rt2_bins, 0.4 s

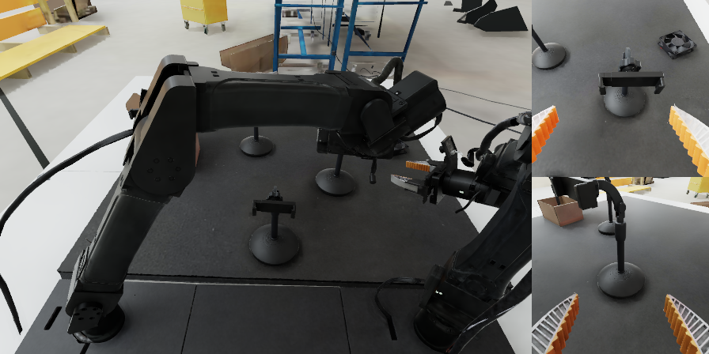R 307 -309 143, 67 68 -28, 71 -71 -2, 70. L 297 -162 238, 83 -6 -55, -9 -100 -3, 89. Camera -207 -4 561, 76 2 -65, 2 -100 0

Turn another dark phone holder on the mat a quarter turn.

0 128 128 128 128 128 128 58 132 121 128 128 127 128 0
